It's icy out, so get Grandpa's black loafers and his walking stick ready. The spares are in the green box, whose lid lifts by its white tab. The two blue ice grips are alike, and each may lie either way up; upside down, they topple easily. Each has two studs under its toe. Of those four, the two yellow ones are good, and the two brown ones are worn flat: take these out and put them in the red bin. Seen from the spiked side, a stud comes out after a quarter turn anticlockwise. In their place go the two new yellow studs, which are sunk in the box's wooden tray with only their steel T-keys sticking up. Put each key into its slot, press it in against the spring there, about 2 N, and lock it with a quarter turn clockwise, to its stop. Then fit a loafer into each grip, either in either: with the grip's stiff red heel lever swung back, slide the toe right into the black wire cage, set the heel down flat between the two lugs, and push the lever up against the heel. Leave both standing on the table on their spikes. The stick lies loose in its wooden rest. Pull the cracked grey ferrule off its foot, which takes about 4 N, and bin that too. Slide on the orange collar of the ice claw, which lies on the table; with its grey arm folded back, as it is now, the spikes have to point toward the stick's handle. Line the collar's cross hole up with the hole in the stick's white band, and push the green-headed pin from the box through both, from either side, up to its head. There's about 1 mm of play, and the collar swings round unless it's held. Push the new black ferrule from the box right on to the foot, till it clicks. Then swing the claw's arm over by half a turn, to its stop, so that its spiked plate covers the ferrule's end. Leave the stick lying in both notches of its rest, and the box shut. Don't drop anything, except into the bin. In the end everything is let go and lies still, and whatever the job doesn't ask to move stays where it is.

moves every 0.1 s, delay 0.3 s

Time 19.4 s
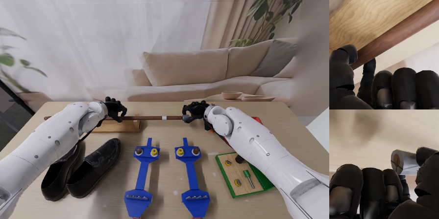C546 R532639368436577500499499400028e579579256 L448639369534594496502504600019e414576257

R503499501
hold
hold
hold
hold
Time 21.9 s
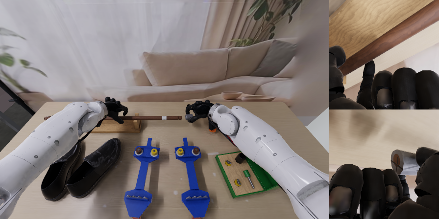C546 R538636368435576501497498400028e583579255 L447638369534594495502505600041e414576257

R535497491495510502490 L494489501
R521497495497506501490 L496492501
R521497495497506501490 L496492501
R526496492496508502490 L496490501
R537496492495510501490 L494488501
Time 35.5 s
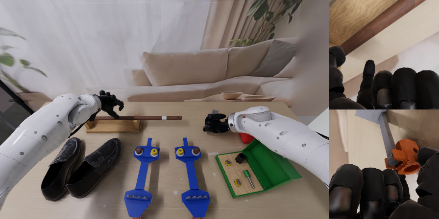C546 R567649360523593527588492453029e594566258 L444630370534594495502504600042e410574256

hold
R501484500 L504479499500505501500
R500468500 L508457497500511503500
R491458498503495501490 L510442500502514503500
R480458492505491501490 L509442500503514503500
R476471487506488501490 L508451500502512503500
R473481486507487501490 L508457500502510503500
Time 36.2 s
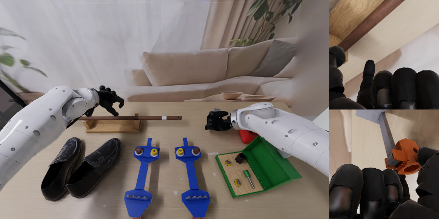C546 R567642359523594527588492453029e598564256 L446620368531595491512506599042e408571257

R475489484506488500490 L507462499501509502500
R475490483506488500490 L511464497501511502500
R474488483506487501490 L515465496502512503500
R476489484505487501490 L517468496502511503500
R475489483506487501490 L524475494501512502500
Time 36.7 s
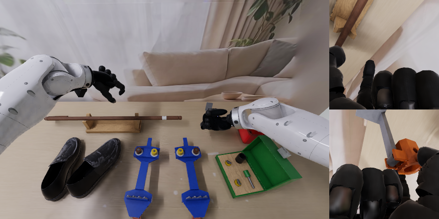C546 R555630352515590541596496472029e606560250 L451597366524596486534505594042e405563262

R474488483507487500490 L529479491501513503500
R476490484506488500490 L528483491501512503500
R477490484505488501490 L530488491501511502500
R477489484506488501490 L533494489501512502500
R476488485506488501490 L535496488501512503500e506491508
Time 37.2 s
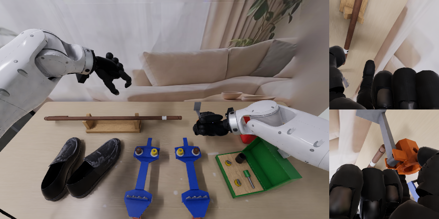C546 R544625344506585552600498492029e609558248 L460586363516597484551506586042e407558266

R476488485506488500490 L535497488501511503500e506489509
R476488485506488500490 L535498488501512503500
R476488484506488501490 L535499487500512502500
R476488484506488501490 L536502488500511502500
R476488484506487501490 L534506489501510503500
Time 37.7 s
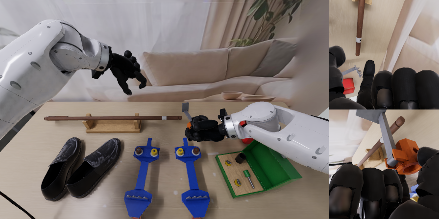C546 R533620337494580560599499512029e610557247 L476583357508598483566507575042e411555270

R477489485505488501490 L531507489501510502500e509492508
R485493491503493500490 L520504492500506501500e502489505
R487494493503494500490 L511508496500504502500
R487494493503494500490 L510512497500503501500
R486493492503494501490 L512513496500503501500
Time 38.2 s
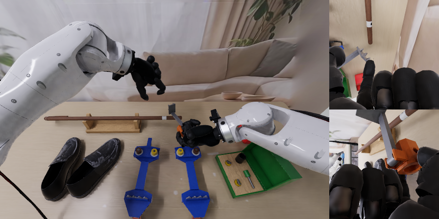C546 R522615329480574564595497532029e610557248 L493585350502599483579509561042e417553273

R489494493503495501490 L510511496e501495502
R491496495502495500490 L508509497500502500500e499493502
R492496496502496500490 L504507498
R493496497502497501490 L504506499500501501500
R494497496502497501490 L505506498
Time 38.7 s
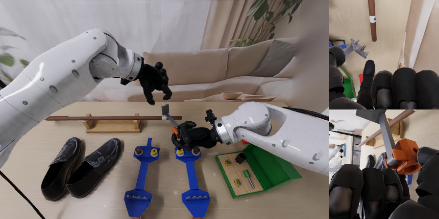C546 R517613326475571565592496540029e610556248 L498590349500599483581510557042e418552274

R494497496501497500490 L506506497500502500500
R494497496501497500490 L505506498e500492503
R495497498 L504504498e499491503
R497499499 L499502501
R498499499
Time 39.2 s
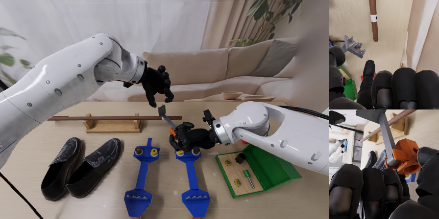C546 R515612325472570566590495543029e609556249 L500592348499599484582510556042e418552274

R498499499
R498499499
R498499500
hold
hold
hold
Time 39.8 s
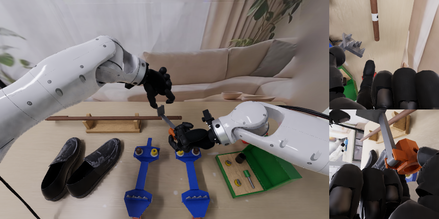C546 R514611324471570566590495544029e609556249 L500593348499599484583510556042e418550275

hold
L500508499500501501500
L500515498
L499518497499500501500
L499515497
L499512498499500501500
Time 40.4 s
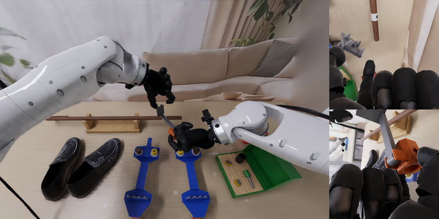C546 R514611325471569566589495544029e609556249 L500595348498599484583510555042e418550275

L500508498e499494501
L500507498e498493501
L497506500
L497508499
L498509499
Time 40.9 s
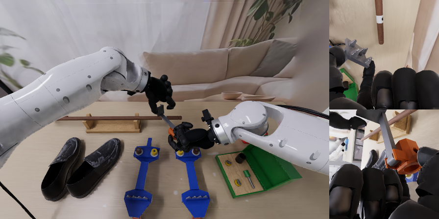C546 R514611325471569566589495544029e609556249 L500600347498598483583512555042e418551275

L498508499
L498505499500500501460
L498502500500500501460
L498501500500500501474
L498501500500500500474
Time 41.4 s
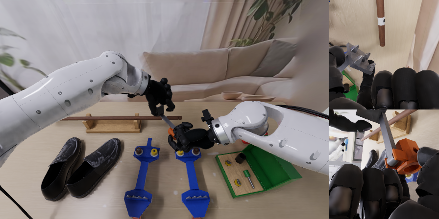C546 R514611325471569566589495544029e609556249 L500603347497598483583512555036e418551274

L499501500500500500474
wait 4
R501500500500500500522
R501500500500500500522
R501500500500500500518
hold
hold
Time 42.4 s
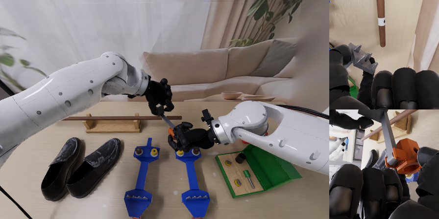C546 R514611325471569566589495544044e609556249 L500603347497598483583512555029e418551274

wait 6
R499498497
R498495493
R500489488
R503484485
R509488491499502500500 L488500502503493498478
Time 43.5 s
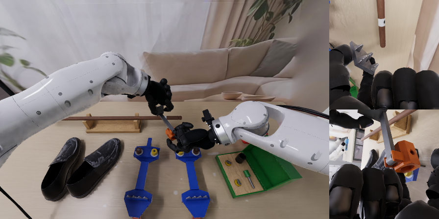C546 R514611323471569566589495545047e610556248 L500603347497598483583512555028e417551274

R513493498497504501500 L476500504506486497500
R516503510495505501500 L473502505506483496500
R516511518494506501500 L480502505506484495500
R500500500500500500500 L500500500500500500500
R500500500500500500500 L500500500500500500500
